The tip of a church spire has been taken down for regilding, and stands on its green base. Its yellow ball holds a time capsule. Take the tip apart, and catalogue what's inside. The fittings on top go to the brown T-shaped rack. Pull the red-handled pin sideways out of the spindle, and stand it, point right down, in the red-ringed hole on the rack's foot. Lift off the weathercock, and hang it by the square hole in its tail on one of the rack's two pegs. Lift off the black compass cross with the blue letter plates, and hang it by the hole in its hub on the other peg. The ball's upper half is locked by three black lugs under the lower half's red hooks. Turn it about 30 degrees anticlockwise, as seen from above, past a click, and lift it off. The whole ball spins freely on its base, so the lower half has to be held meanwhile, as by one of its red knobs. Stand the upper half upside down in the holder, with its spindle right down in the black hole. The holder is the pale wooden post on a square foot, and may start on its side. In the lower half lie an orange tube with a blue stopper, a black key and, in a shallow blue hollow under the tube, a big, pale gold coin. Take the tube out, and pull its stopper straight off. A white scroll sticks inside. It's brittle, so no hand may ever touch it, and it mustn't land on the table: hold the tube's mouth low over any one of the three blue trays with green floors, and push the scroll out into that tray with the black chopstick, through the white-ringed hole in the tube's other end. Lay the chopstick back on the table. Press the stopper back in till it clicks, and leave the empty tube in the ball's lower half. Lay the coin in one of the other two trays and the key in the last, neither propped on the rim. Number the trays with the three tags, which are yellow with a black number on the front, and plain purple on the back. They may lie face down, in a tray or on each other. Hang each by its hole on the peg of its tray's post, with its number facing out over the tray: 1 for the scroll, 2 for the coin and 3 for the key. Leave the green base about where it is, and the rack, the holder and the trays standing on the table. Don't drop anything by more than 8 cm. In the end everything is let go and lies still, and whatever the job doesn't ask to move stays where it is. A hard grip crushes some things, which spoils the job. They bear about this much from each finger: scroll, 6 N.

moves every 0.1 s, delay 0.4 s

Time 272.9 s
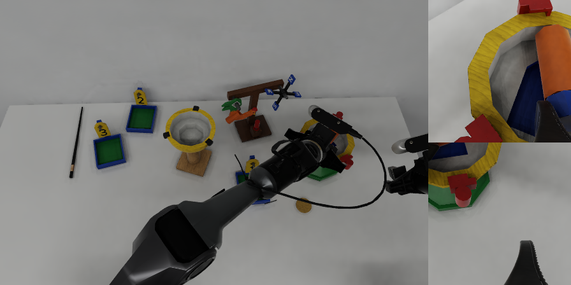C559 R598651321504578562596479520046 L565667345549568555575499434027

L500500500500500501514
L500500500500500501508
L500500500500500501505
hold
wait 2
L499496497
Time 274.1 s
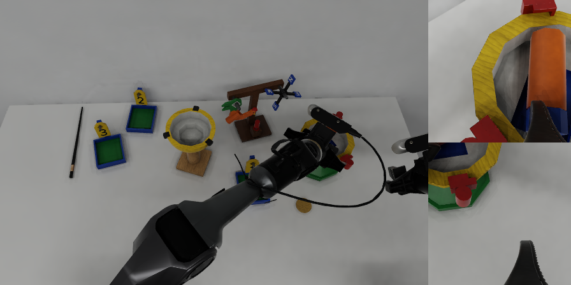C559 R598651321504578562596479520046 L564668345548568555576500435034

L491511445489514513500
L491533437486517517500
L489552443486516517500
L487561451487513515500
L489549464491508510500
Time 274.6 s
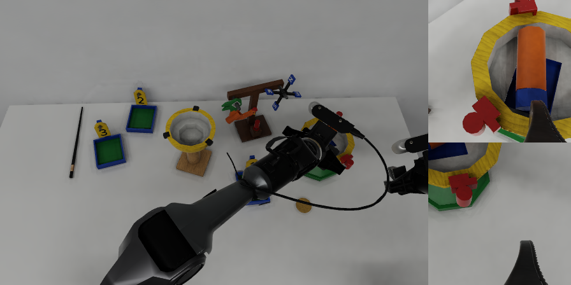C559 R598651321504578562596479520046 L561661338547572551572502430034

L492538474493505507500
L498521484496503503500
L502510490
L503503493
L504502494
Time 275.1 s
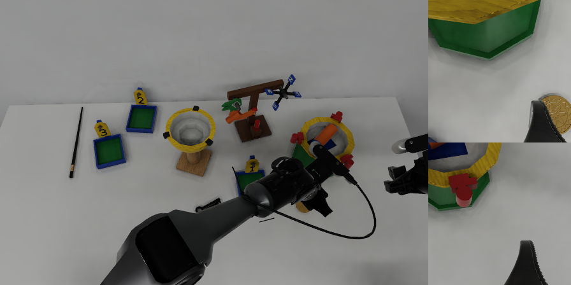C559 R598651321504578562596479520046 L556678320538588530559502419034

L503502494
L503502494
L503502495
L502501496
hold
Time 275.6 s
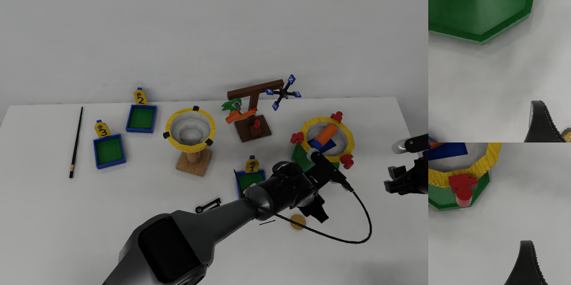C559 R598651321504578562596479520046 L555683317536590527558501418034

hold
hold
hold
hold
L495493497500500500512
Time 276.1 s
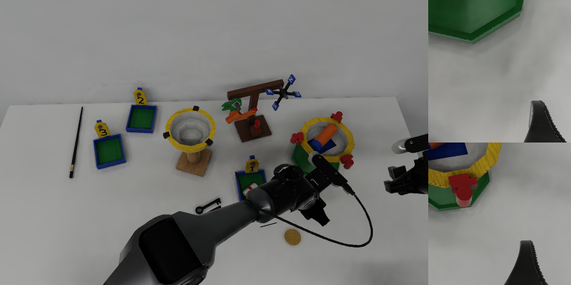C559 R598651321504578562596479520046 L555684315537589525557500418034

L490488494500501500512
L482478488500501500506
L476470483
L477472484
L481477486
L490486493
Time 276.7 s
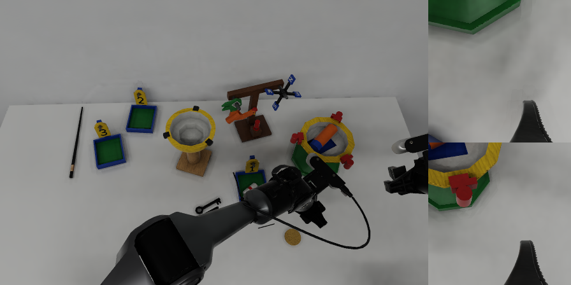C559 R598651321504578562596479520046 L553683314536590525556500417045

L495491497
L499494500
L500495500
L500495500
L500495500
